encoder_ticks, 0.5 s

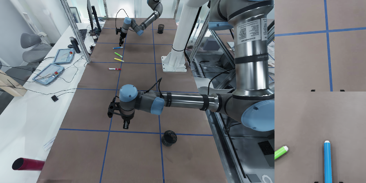R joints 46 -63 77 -52 103 47, 645 -302 52, 38 9 -92, 23 -97 0, 36. L joints -84 -80 -101 -102 -131 -9, 454 801 220, 8 7 -99, -6 -99 -8, 42. Camera 380 1054 923, 2 -58 -82, -100 -3 0
2567,1331,2928,1458,3223,2587,36,1089,1140,898,889,556,1942,42

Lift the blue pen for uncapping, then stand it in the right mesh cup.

2541,1343,2842,1591,3137,2610,36,1126,1156,863,843,554,1901,34
